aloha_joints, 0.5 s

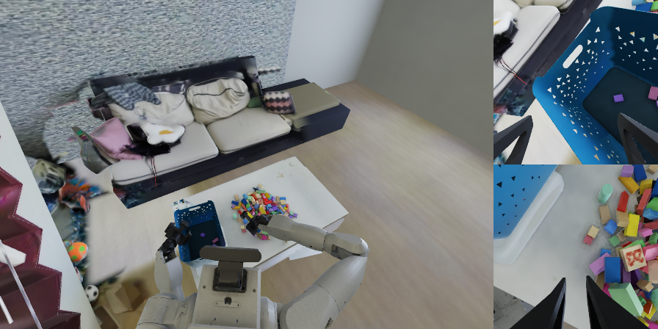R joints -74 -49 100 112 -82 -47 -12, 508 -51 205, 23 38 -90, 85 -53 -1, 22. L joints -16 0 22 -139 -52 40 66, 434 331 305, 80 -3 -60, -34 -85 -41, 89. Camera -51 -48 1429, 66 3 -75, 6 -100 2
[-0.288, -0.006, 0.382, -2.423, -0.902, 0.693, 1.155, 0.99, -1.284, -0.854, 1.744, 1.953, -1.428, -0.818, -0.203, 0.24]

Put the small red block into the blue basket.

[-0.288, -0.006, 0.382, -2.423, -0.902, 0.693, 1.155, 0.99, -1.253, -0.940, 1.764, 1.883, -1.232, -0.823, -0.001, 0.27]
